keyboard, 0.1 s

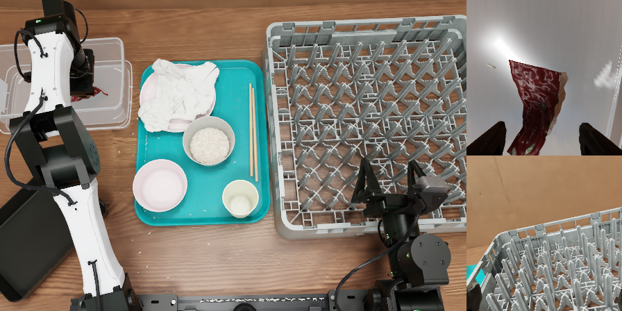R 282 708 221, -3 6 100, 97 24 2, 93. L -366 862 475, -16 98 9, -7 -10 99, 51. Camera 914, -1 95 33, 100 1 0

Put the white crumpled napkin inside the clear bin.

L> d3 r32 i3 j1
